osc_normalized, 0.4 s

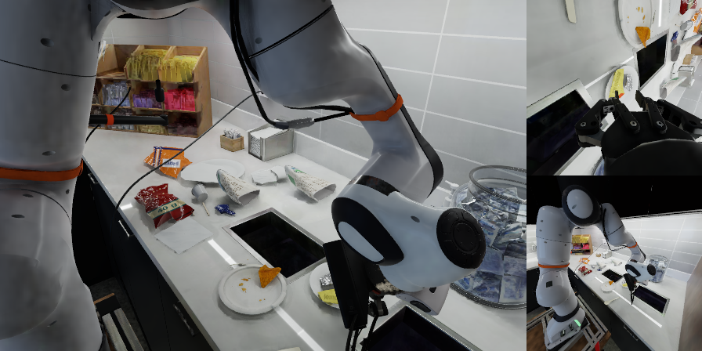R 496 -76 72, 21 59 -78, 27 73 63, 43. Camera 57 -417 574, 50 75 -44, 83 -55 0

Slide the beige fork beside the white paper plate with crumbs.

[-0.069, 0.229, 0.006, -0.262, 0.093, 0.002, 0.00]
